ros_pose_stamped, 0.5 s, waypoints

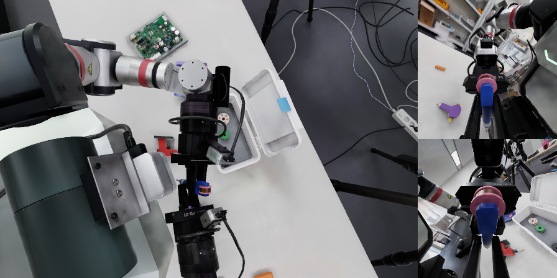R 121 -27 308, 23 97 -11, 74 -25 -62, 15. L 146 -26 338, -44 -89 -15, -74 26 63, 16. Camera 182 -23 918, 6 14 -99, 91 -40 0
right_pose: {position: {x: 0.1210, y: -0.0268, z: 0.3077}, orientation: {x: -0.704, y: -0.243, z: -0.357, w: 0.563}}
right_gripper: {position: 0.0155}
left_pose: {position: {x: 0.1464, y: -0.0260, z: 0.3377}, orientation: {x: 0.593, y: -0.472, z: 0.138, w: 0.637}}
left_gripper: {position: 0.0157}

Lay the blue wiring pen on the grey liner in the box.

right_pose: {position: {x: 0.1207, y: -0.0269, z: 0.3079}, orientation: {x: -0.707, y: -0.247, z: -0.356, w: 0.559}}
right_gripper: {position: 0.0343}
left_pose: {position: {x: 0.1464, y: -0.0260, z: 0.3377}, orientation: {x: 0.595, y: -0.471, z: 0.140, w: 0.636}}
left_gripper: {position: 0.0000}
